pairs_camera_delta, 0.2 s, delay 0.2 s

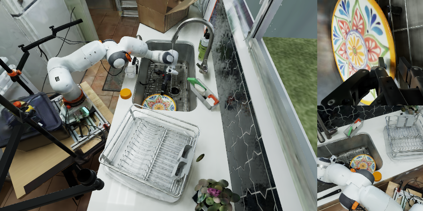R 31 -93 1330, -26 96 12, 20 -6 98, 29. Camera 849, -1 -57 -82

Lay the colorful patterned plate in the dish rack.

position x=+3 y=+11 z=-14 rotation rx=-3.4 ry=-0.7 rz=-1.8 grip=+1
